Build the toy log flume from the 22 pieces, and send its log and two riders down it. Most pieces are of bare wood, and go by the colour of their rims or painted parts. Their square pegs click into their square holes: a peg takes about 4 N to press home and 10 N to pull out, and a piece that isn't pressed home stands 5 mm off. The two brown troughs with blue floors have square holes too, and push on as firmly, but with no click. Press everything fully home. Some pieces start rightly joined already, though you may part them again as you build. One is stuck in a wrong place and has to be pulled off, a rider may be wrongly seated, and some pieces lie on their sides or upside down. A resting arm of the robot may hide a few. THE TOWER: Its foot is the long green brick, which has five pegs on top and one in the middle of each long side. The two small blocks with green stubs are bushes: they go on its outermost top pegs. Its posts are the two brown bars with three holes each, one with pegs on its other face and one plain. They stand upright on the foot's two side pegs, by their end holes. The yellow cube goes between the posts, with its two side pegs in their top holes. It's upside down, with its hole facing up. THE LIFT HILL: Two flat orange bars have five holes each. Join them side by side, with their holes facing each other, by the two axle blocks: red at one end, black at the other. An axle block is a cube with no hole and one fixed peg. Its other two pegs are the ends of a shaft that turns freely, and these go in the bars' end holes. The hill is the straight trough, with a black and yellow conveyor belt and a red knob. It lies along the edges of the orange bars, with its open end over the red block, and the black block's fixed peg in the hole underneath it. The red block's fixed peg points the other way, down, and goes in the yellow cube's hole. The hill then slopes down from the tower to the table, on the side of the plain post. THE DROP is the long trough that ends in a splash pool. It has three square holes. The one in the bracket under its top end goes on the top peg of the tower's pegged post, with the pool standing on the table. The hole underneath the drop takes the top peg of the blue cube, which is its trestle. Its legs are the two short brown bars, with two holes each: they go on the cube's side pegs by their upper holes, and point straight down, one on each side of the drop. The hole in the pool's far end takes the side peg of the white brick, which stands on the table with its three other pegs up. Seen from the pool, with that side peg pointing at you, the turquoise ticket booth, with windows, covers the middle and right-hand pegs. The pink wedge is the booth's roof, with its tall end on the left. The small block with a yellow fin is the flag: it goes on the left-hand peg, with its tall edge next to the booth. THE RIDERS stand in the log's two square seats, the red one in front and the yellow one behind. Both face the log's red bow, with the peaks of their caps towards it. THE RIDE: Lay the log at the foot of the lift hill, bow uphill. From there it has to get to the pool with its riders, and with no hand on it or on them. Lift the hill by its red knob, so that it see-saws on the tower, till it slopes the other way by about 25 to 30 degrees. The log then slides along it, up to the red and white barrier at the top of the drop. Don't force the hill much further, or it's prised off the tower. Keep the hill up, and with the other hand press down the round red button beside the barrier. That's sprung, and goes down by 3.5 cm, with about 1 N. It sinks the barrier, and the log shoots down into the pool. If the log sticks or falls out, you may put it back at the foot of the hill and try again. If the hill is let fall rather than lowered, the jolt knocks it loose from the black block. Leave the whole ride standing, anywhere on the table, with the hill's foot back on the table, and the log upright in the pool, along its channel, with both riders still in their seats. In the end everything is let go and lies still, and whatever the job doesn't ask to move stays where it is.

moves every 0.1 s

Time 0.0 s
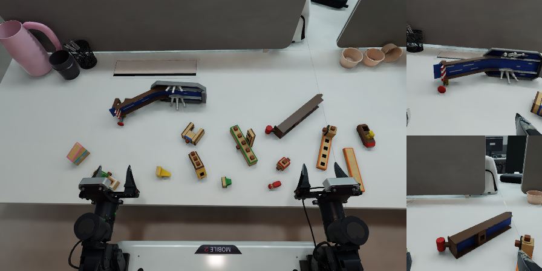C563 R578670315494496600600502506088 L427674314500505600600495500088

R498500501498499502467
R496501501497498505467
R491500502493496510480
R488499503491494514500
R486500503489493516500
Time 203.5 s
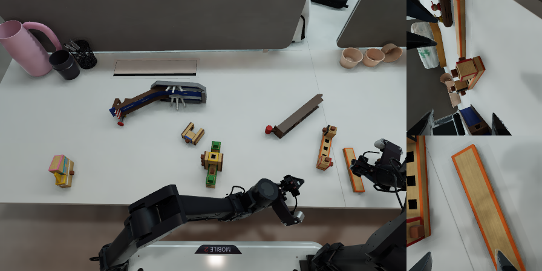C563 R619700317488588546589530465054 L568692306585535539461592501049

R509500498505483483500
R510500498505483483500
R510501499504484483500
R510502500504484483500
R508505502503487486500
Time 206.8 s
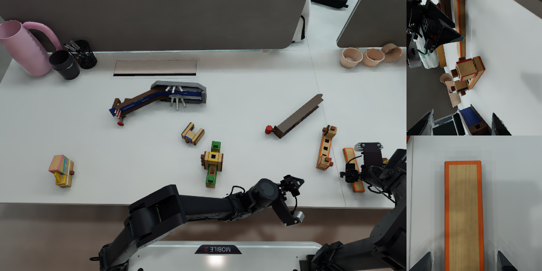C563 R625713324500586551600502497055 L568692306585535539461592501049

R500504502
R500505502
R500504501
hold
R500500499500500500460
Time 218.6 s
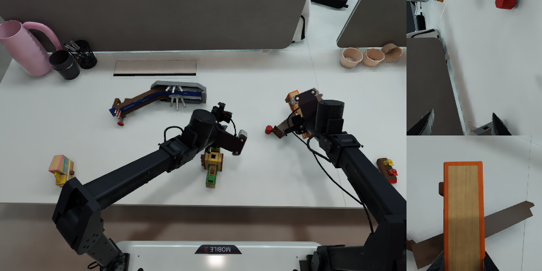C563 R575679362494562578593475528031 L513668352553551568473586457049

R467485510513483491490 L464494508495491499500
R467484508513483491490 L463495508495491499500
R468483506514483491490 L463495506495491499500
R468483505514484491490 L463496505495491498500
R467482504515484491490 L463497503495491498500
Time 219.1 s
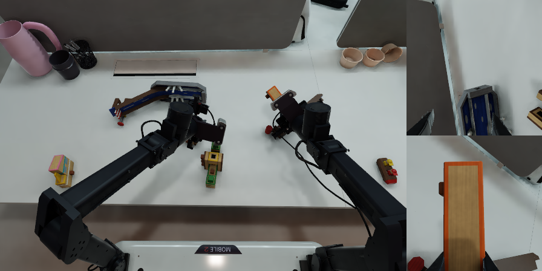C563 R560673366480549585578456544031 L495665357543554572482584448049

R466481502515484491490 L463497502495491498500
R466481500515485491490 L463497500495490498500
R466480498516485492490 L463497500495490498500
R467479496517485492490 L462498498494490498500
R467478495517485492490 L461499497494490498500
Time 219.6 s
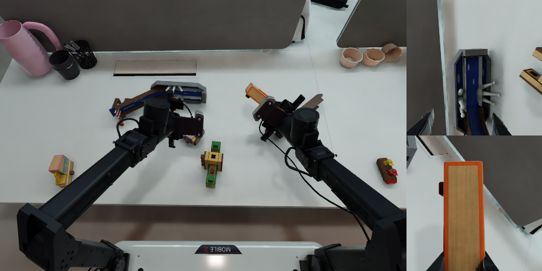C563 R545666365465534587560437549031 L477663358533558575493580441049

R467477493518486492490 L462499495495490498500
R467478491518487492490 L463500494495490498500
R468478488519487492490 L475497494493492496534
R468478487519488492490 L485493494490494494534
R469478485520488493490 L506486494486498490522
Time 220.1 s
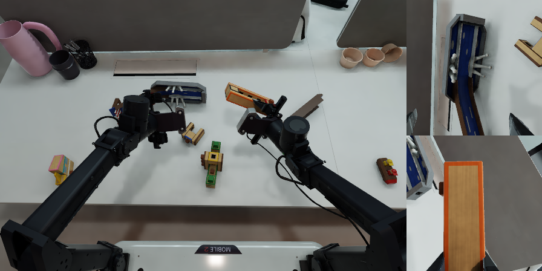C563 R531659361451519585542420542031 L464661357525563574504575434078

R470478484520488493490 L520483495483500488505
R471478482520489493490 L527485490480502487500
R471479481521490494490 L526486486478501488500
R474482480520491495490 L524486481477501488500
R478484481519492495490 L522486479477500489500
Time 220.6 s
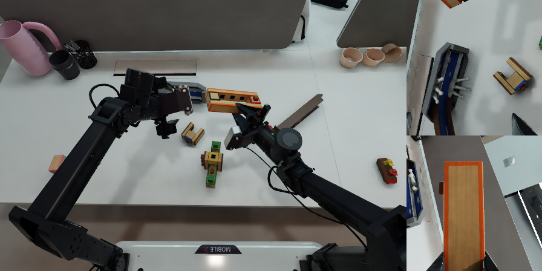C563 R517651352437500578526406521031 L474651355539575553517551416082

R483489484515494496490 L519488478479500491500
R486492487512495497490 L516489478481500492500
R489495490510496498490 L513493480484500493500
R490496490509497499490 L510495482486499495500
R491497490508497499490 L509496485488499496500
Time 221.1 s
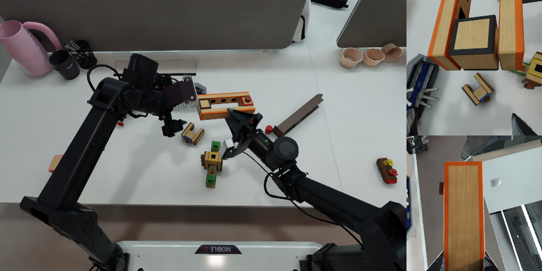C563 R511648347431491572521403508031 L480646349547580536523529407082

R491498490508497499490 L508496485489500496500
R492502491508497499490 L508496486489500496500
R493505492507498499490 L508496486489500496500
R496507494505499500490 L509498485489500497500
R498507496503499501490 L509499485490500497500
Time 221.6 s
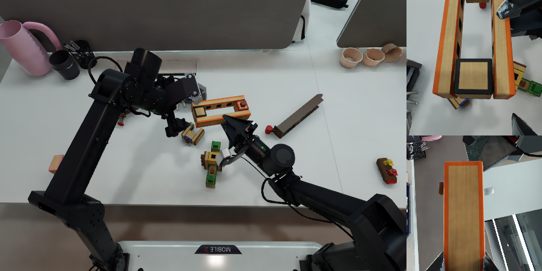C563 R508651343429487569519402501031 L484644344551582526525515404082

R499508498 L509503489492500498500
R500507498 L507506494495500498500
R500506499 L506506497497500499500
R500505499 L504504498
R500506499 L504502498
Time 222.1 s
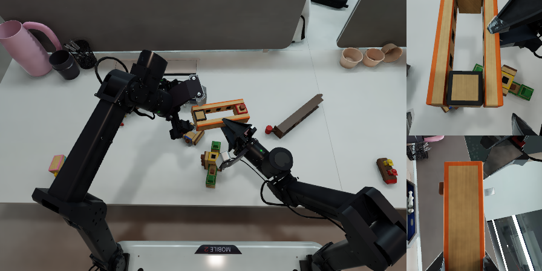C563 R508655343429487569519402501031 L486646343552583522526510404082

R500505498 L502502498
R501504498 L502500498
R501502499 L501500498
L501500497
L501500497
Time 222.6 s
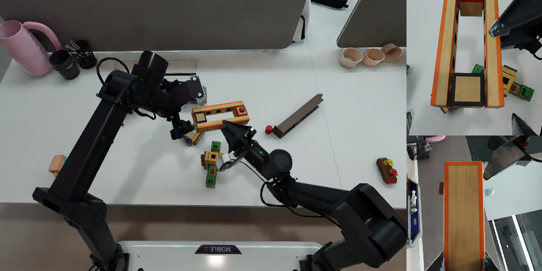C563 R508657343429487569519402500031 L486647343552583522526510404082

L501499497
L501499498
L500499498
L500499498
hold
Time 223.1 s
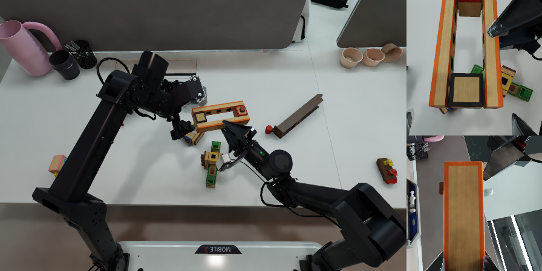C563 R508657343429486569519402500031 L486647343552583522526509404082

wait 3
L502502501
L503503501
L506506502
L507508504
L508509504
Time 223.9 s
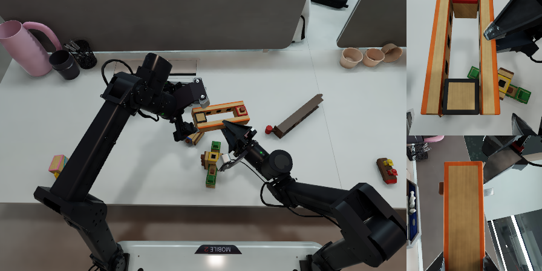C563 R508657343429486569520402500031 L489649342552583521525508404082

L507510505
L506511506
L505510506
L503507505
L503506505
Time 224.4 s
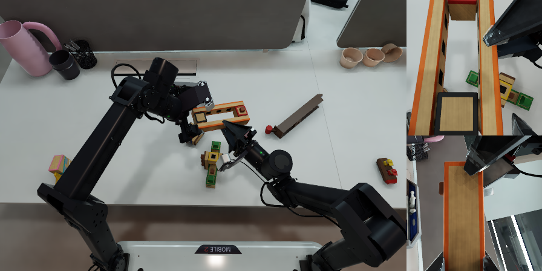C563 R508657343429486569520402500031 L491652343553582520525508403082

L503507506
L503508505
L503508505
L503508505
L501506505
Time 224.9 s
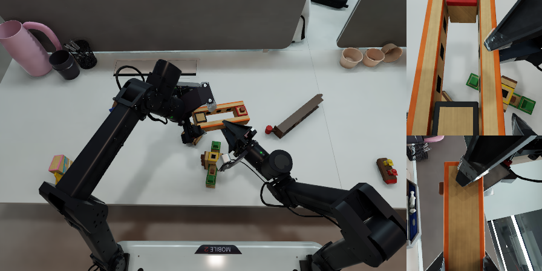C563 R508657343429486569520402500031 L493654344553582521525508404082

L500505504
L499504504501499502460
L499504504501499502460
L500504503501499502460
L501503502500500501460
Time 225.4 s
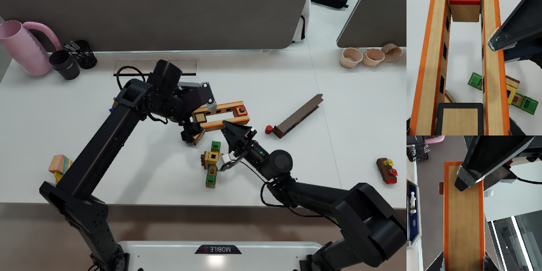C563 R508657343428486568519402500031 L493654344552582522526509404067

L500503502500500501460
L500503502500500501460
R499499499 L500502501
R499498499
R499498499
R499498499
R499498499
R499498499
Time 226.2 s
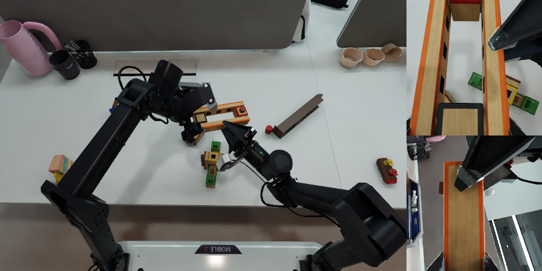C563 R508657343429486569519402500031 L493655344552583521526509404067

R500498499
hold
R500498500
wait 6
R500499500500500500519
R500500500500500500519
R500500500500500500516
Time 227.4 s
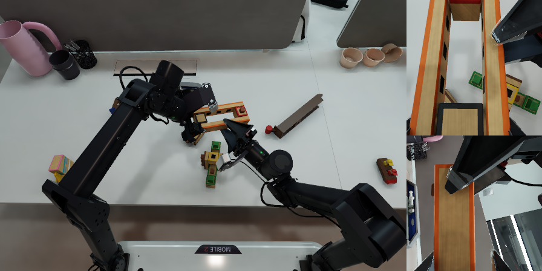C563 R508656343429485569520402499048 L493656345551583522526509404067

R500504500 L500498500
R503505497 L500498500
R507506493 L500498500
R515506485 L500498500
R522506480497501498500 L500498499
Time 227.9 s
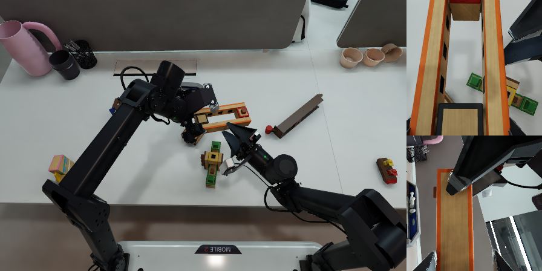C563 R511655338428484568520402499049 L494656344551583521525509404067

R525500477494502498500
R525500477491502498500
R527510485485503496500
R528519492480503494500
R529532505476504493500
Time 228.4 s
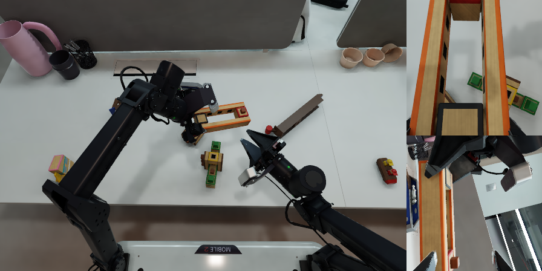C563 R524650329430491571520402508049 L493656344551583521525509404067

R527541514475505494500
R527543519475505495500
R527538518477505497500
R528536517477505499500
R528537516477505500500
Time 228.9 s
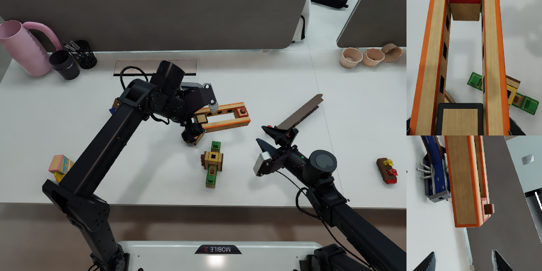C563 R537662338436515575520409535049 L493656344551583521525509404067

R529536515477505502500
R530535513478505503500
R531534511478506504500
R532533509478506505500
R533532506477506507500
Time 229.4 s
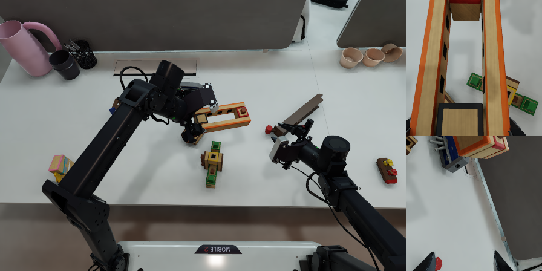C563 R552673345441531575530423556049 L493655344552583521525509404067

R533531504477506508500
R533530502478507509500
R534529500478507511500
R534528498478508513500
R533526497478508514500
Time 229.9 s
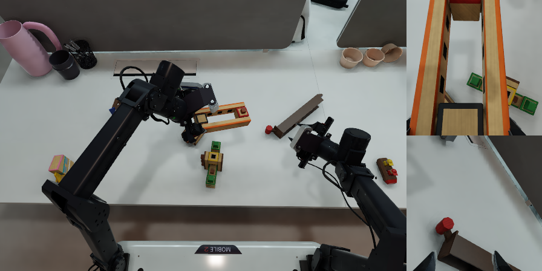C563 R568681348445542572548446569049 L493655344552583521525509404067

R532525497479508515500
R532524497480508516500
R530524498481509517500
R529523499482509518500
R526525504483509518500
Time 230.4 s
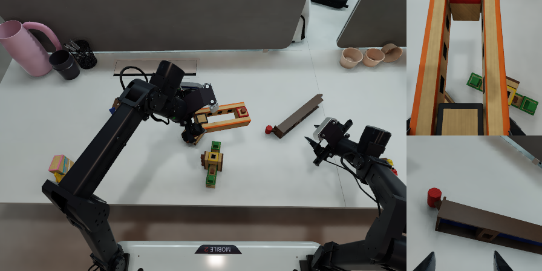C563 R584689350445545570568475569049 L493655344552583521525509404067

R524527508483508517500
R514525508487506513500
R506522507490504510500
R500518506493502507500
R499515506494501505500
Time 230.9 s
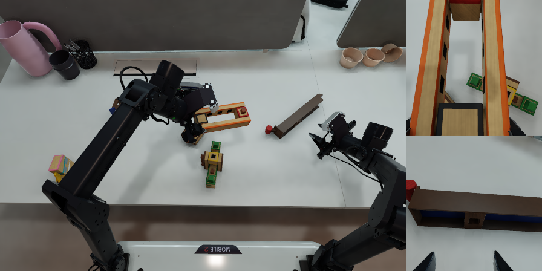C563 R590696356445546569575492565049 L493655344552583521525509404067

R499515505494501505500
R499516504494501504500
R499517503494502504500
R498516504495502503500
R499517504495502503500
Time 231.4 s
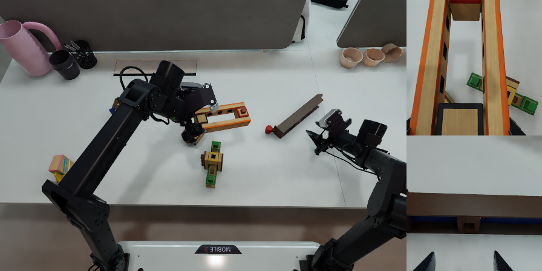C563 R590700361444545569576497564049 L493655344552583521525509404067

R499517504495502503500
R498517504494501503500
R497515503495501502500
R497514500495501502500
R497514499495501501500
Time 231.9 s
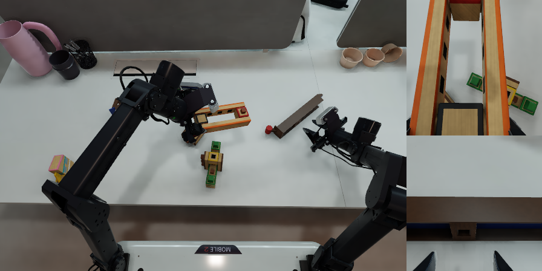C563 R588702364443545569577499564049 L493655344552583521525509404067

R497514500495501501500
R496513500496501501500
R497512499496501501500
R498512498496501501500
R499512496495501501500
